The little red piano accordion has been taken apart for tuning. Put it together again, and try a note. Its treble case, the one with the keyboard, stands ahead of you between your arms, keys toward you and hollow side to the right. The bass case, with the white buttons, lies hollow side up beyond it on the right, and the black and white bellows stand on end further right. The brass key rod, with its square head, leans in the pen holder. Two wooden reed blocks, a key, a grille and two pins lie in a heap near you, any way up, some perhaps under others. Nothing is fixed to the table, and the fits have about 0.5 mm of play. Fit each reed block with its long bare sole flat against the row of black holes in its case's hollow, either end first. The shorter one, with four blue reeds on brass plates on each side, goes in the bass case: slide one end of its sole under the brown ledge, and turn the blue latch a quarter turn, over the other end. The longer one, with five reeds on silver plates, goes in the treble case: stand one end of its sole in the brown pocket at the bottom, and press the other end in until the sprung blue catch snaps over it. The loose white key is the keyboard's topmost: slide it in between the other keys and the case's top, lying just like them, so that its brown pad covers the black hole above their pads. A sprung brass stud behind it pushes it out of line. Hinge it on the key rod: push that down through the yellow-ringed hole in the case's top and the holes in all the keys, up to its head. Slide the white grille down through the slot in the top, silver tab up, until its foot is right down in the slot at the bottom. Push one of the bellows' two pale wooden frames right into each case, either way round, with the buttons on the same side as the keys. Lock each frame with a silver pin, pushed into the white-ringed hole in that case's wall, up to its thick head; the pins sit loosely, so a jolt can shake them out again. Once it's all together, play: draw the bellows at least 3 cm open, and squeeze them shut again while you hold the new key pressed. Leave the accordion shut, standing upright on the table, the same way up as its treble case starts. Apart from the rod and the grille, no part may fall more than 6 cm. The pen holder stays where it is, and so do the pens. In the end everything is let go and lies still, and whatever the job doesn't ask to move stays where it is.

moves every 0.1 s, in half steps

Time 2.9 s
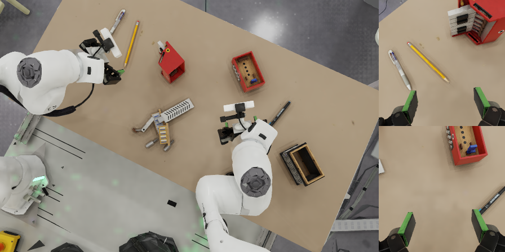C582 R539770292504585552597484518082e529661160 L440767341538585536554512417082e343661248

L522506480494500507466
L541514460490500511466
L559514450487500515468
L536508473491498510477
L532510473491498510486
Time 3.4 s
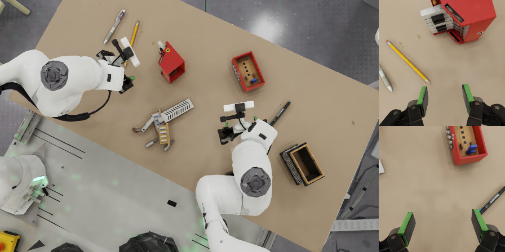C582 R539770292504585552597484518082e529661160 L449770333531590529553509416053e348661250

L539512463490500511495
L554516448487500515500
L539508470491500510500
L534508472493500510500
L540512463490500511500
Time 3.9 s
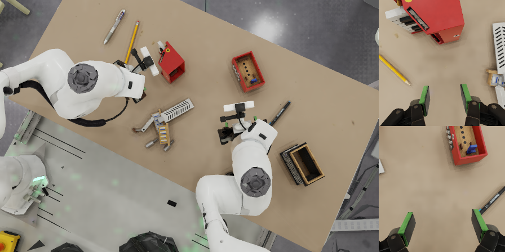C582 R539770292504585552597484518082e529661160 L459774322521596520552507415048e354662254

L555514447487500515500
L541506469491498510500
L532508473493498510500
L538512462490500511500
L554514450487500515500
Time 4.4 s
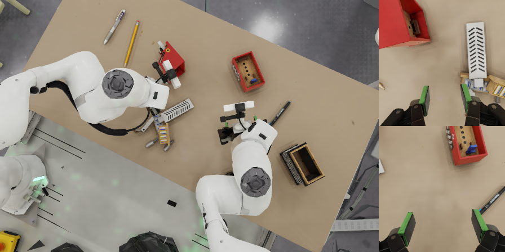C582 R539770292504585552597484518082e529661160 L468777312512599512552504415048e362663259

L542508471491500510500
L528506479495500509500
L523506477494500507500
L528506475492500508500
L525504482494498507500
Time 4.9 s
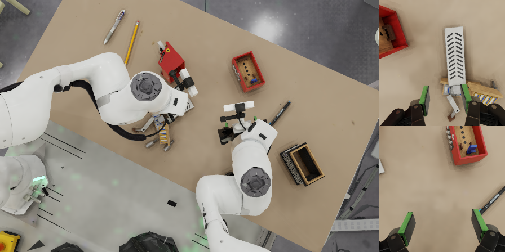C582 R539770292504585552597484518082e529661160 L477780304503600504552502414048e371667265

L516502486
L514502487497500503500
L511502491
L512502493497500503500
L512502488
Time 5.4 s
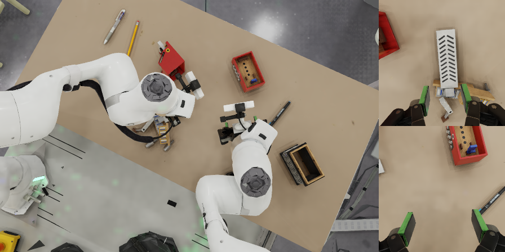C582 R539770292504585552597484518082e529661160 L480780301500600502552501415048e374668267

L512502488497500503500
L508502494
L504500498
hold
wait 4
L501518502
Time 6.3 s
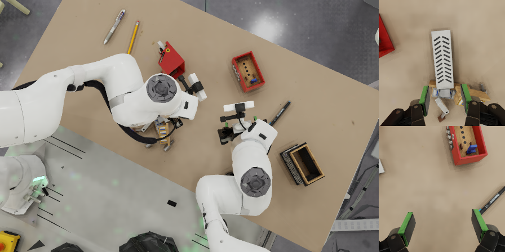C582 R539770292504585552597484518082e529661160 L481781300499600501552501415048e376669268

L501534502
L503538501
L503530503
L501518502
L501518502
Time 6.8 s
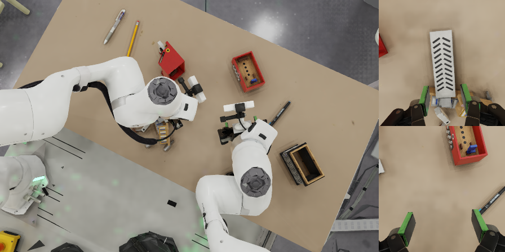C582 R539770292504585552597484518082e529661160 L481788300499600501552501415048e378671269

L503520501
L503510503
L501510502
L501512502
L501518502
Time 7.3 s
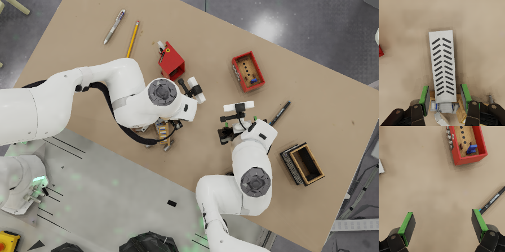C582 R539770292504585552597484518082e529661160 L481791300499600501552501415048e379671270

L503514501
L503506501
hold
L503500501498500501460
L502500504498500501460
